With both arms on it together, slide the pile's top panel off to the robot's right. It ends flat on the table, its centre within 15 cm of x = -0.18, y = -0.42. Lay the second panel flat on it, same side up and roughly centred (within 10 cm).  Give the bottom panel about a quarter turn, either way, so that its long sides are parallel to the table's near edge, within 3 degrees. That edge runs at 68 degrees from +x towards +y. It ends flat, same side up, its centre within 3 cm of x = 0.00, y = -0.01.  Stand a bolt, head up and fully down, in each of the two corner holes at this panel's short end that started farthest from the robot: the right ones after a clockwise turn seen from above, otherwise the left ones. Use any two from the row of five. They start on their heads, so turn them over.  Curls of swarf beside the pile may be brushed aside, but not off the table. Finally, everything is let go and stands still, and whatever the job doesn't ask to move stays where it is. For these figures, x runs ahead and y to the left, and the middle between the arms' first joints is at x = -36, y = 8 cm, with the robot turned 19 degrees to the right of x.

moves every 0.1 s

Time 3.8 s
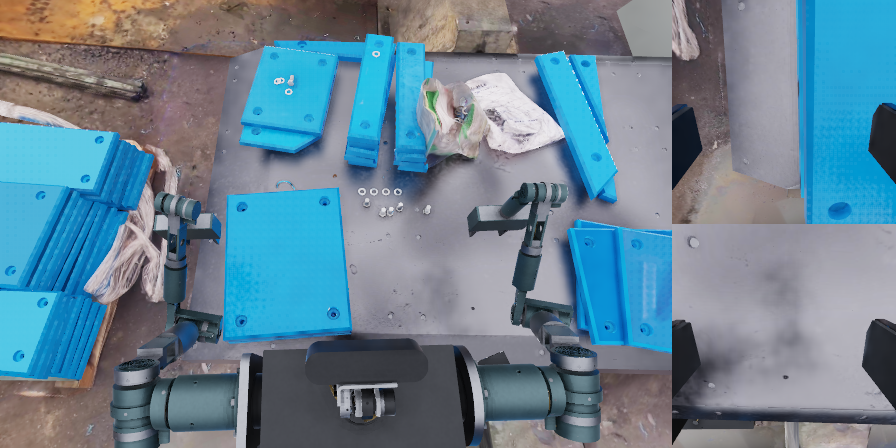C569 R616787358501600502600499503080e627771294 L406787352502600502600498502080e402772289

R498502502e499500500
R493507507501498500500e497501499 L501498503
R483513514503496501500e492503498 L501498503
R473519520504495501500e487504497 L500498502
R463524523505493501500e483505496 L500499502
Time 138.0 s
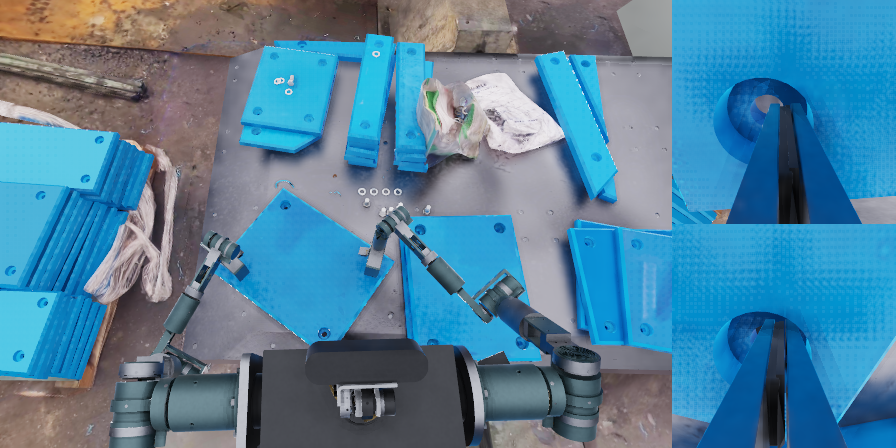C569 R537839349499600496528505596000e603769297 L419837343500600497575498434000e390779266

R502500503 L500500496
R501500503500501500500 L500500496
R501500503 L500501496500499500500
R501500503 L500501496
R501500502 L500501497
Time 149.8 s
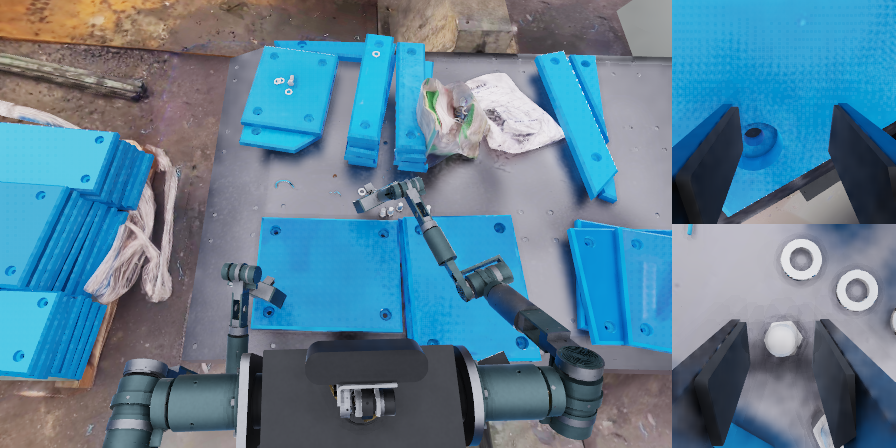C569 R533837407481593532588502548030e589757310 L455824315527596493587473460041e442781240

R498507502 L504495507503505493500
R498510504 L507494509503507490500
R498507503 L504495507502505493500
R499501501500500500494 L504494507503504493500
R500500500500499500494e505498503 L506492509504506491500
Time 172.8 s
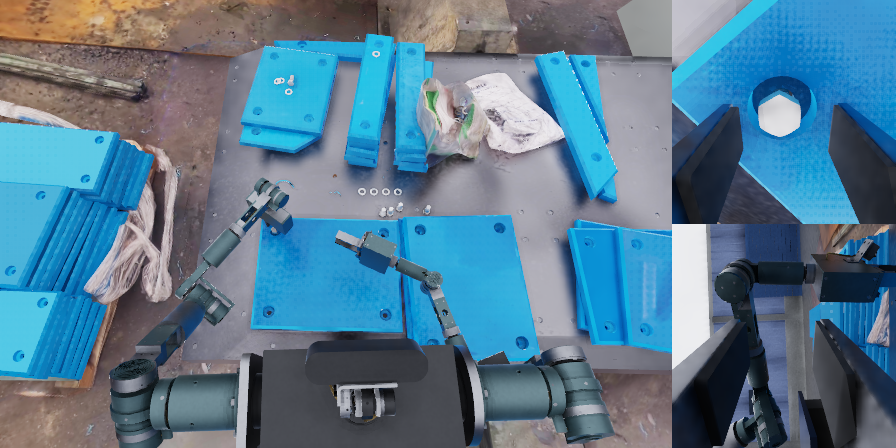C569 R505775351410501543499600497030e600783239 L452831379499600494580497440041e411759309

L501486501
L501487501
L500492501
L500498501
hold
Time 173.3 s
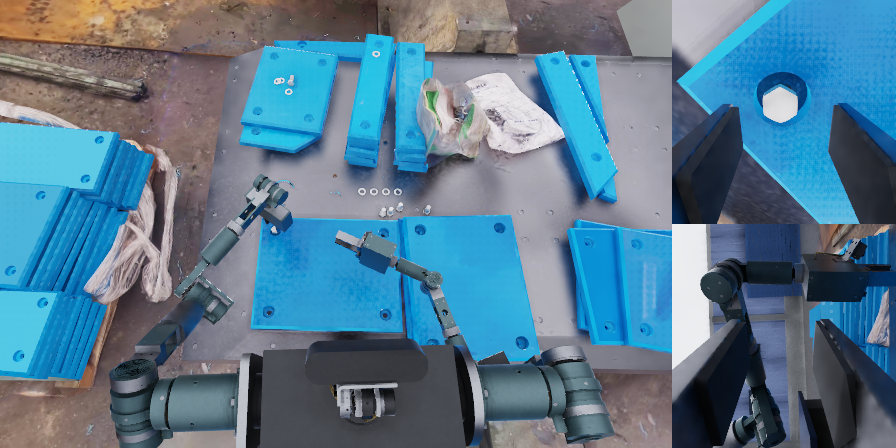C569 R505775351410501543499600497030e601783241 L452826379499600495580497440041e410758309

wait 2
R502502502502499497500e504501505
R509508506508496488500e516503518
R521517514516493476500e531504534
R537524527521491466500e543502548
R554525540522493461500e548496555
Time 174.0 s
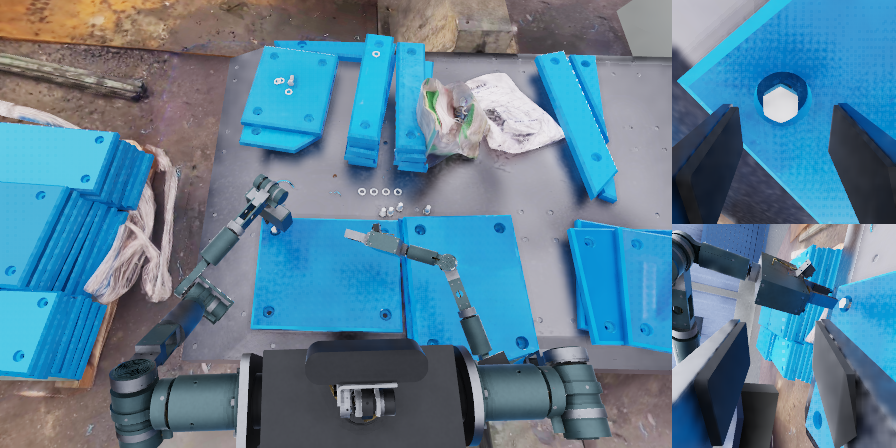C569 R516784358411527536537590523030e613783254 L452826379499600494580497440041e410758309

R569519551522496460500e550490555
R575510554519499463500e546485550
R568500549515501470500e537484540
R545496532509502481500e523488525
R519496513504501493500e509495510
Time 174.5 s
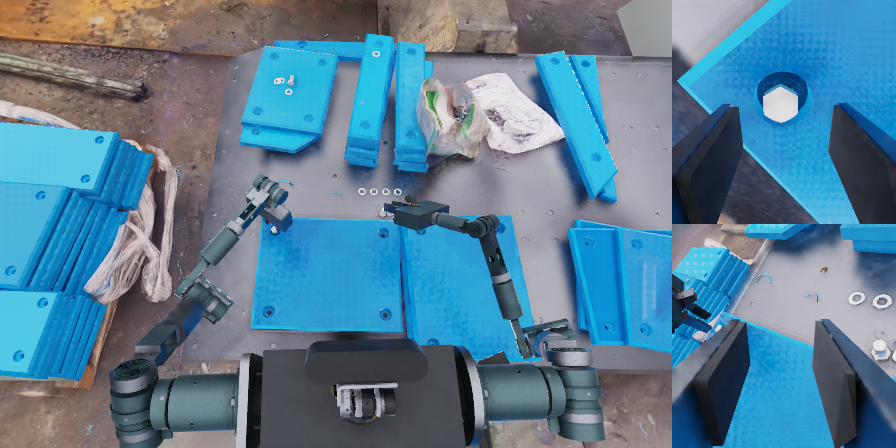C569 R545788381433557548574552543030e631778275 L452826379499600494580497440041e410758309

R503499502
hold
hold
hold
R506506504500500497500e500499503
R520523514498502490500e498498509
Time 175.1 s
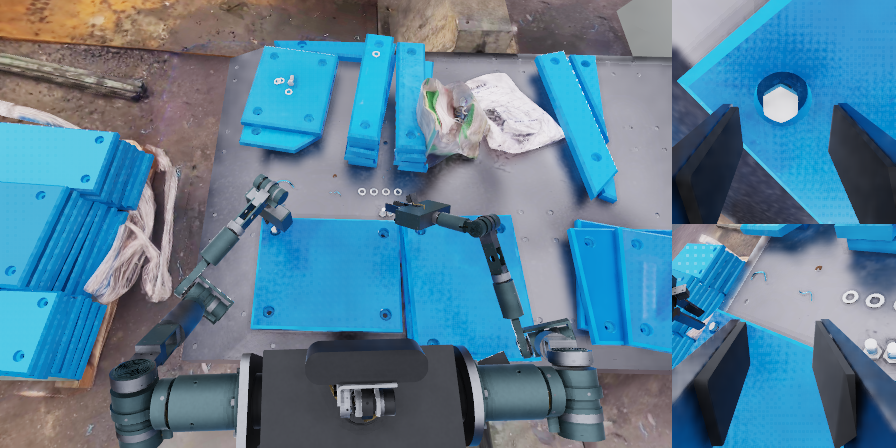C569 R548791382436560547576548543030e631777276 L452826379499600494580497440041e410758309

R538542525496503482500e495496517
R553553530495503476500e493494522
R564556529493504473500e492492525
R568552523490504473500e492491526
R563542515490503476500e493490524
